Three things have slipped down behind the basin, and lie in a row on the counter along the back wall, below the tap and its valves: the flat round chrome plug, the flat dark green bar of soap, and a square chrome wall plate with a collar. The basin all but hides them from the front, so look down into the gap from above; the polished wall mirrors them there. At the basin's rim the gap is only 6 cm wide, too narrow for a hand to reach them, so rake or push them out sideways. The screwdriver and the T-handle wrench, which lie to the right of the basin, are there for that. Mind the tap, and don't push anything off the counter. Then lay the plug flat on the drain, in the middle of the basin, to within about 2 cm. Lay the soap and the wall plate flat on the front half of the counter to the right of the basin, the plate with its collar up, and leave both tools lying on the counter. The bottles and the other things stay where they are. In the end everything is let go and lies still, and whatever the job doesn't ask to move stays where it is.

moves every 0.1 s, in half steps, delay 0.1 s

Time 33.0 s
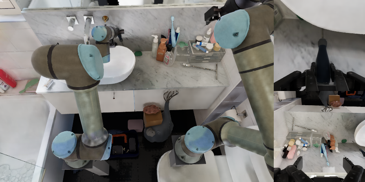C559 R576611397497586551400500495087 L461692486522560577403522510034

L488490499
L472470498502502496490
L454448495504504496490
L460456497
L484478497
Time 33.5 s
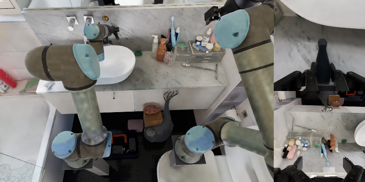C559 R576611397497586551400500495087 L455686486525559577404525512034

hold
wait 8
R495502510
R478510536498502500500
R455524575494502502500
R430542613490504503500
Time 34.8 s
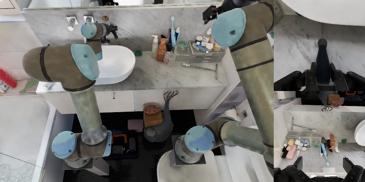C559 R572613403497587550400499496087 L454685485525558577404525513034

R408562643488504503500
R385586664488506503500
R368614678486508503500
R352644683484508503500
R342672677484510501500
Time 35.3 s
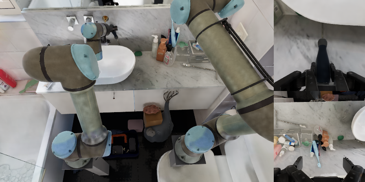C559 R550631436497591541400497500087 L454685485525558577404525513034

R337698664484510501500
R340720646484510499500
R348732623486508499500
R359736598486508499500
R375726571488508499500
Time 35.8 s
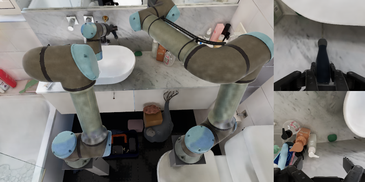C559 R511684472500596529400498509087 L454685485525558577404525513034

R395708549490508499500
R416678532492506497500
R439638520494506498500
R463584511
R484536503
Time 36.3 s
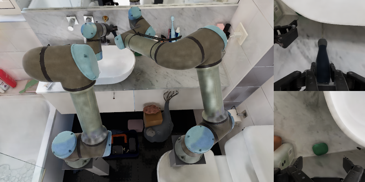C559 R494720480503597523401500514087 L454685485525558577404525513034

R494508500
hold
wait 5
R503528510498494498500
R508590533498480498500
R518644551500468500500
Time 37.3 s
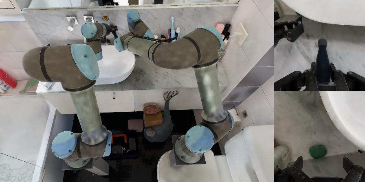C559 R493728482503598522400500510087 L454685485525558577404525513034

R523634544500470500500
R516572521500484500500
R506520506
hold
hold
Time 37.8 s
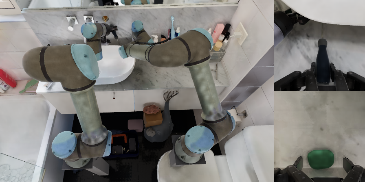C559 R495746487499598522400500497087 L454685485525558577404525513034

hold
hold
R504500502500500500488
R504502502500500500488
R504504502500500500489
R502506500
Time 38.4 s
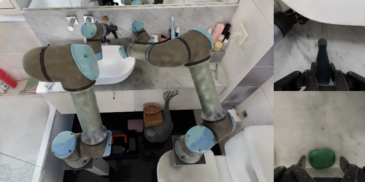C559 R496745488499597522400500497076 L454685485525558577404525513034

R502506500
R502508498
R502508500
R502508500
R502510500
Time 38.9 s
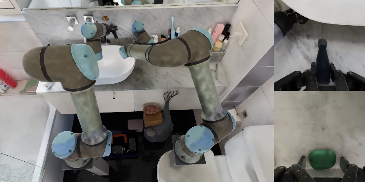C559 R496747488500598522400500497076 L454685485525558577404525513034

R500508500
R500508498
R500508498
R500510498
R500510498
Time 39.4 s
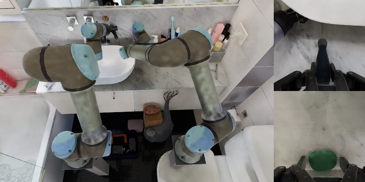C559 R496748488499597522400500497076 L454685485525558577404525513034

R500506498
R500508498
R500500500
hold
hold
hold
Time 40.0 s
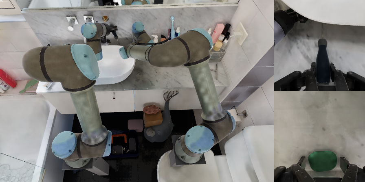C559 R496748488499598522400500497076 L454685485525558577404525513034

R500494500
R500488500
R500490500500500500460
R500492502502500502460
R500496500502500500460
R500496500502500500460
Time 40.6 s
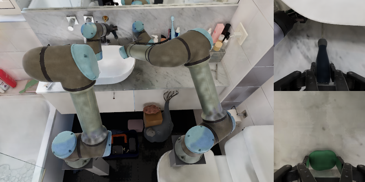C559 R496747488499597522400500497062 L454685485525558577404525513034

R500496500500500500460
R498496500500500500460
hold
hold
hold
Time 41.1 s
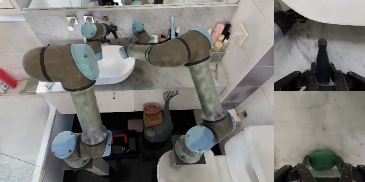C559 R496747488500597522400500497062 L454685485525558577404525513034

hold
R499454490
R500410478
R501382458
R502390444
R501402426
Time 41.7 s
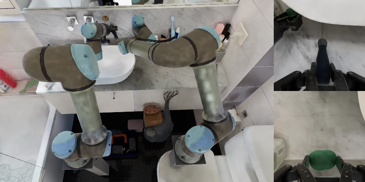C559 R496731483499597523400500497062 L454685485525558577404525513034

R502408416
R502416408
R502414408
R501440432
R501462458
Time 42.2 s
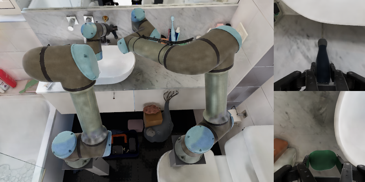C559 R496708462499597523400500497062 L454685485525558577404525513034

R501490484
R501496492
R502504498
R502504500
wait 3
R512512497
R541538487
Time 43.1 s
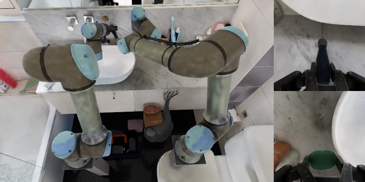C559 R497707460500597523400500497062 L454685485525558577404525513034

R582570472
R619594454
R640606436
R647606420
R636594414
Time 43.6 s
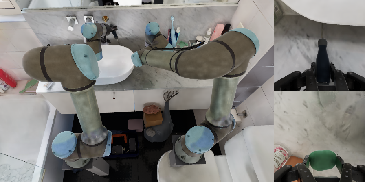C559 R519726451500597522400501497062 L454685485525558577404525513034

R611572422
R570544447
R530518476
R508502495
hold
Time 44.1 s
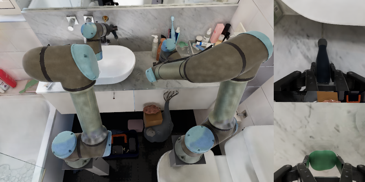C559 R538738438500597522400500497062 L454685485525558577404525513034

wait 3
R500510500
R500522500
R500534500
R500536498
R500536498
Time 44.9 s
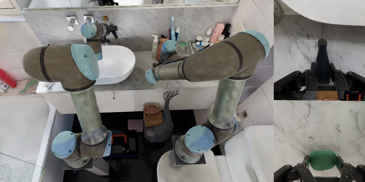C559 R538742438499597523400500497062 L454685485525558577404525513034

R502524498498500500516
R500512498498500500516
R500502498500500500516
R500500500500500500512
R500476500
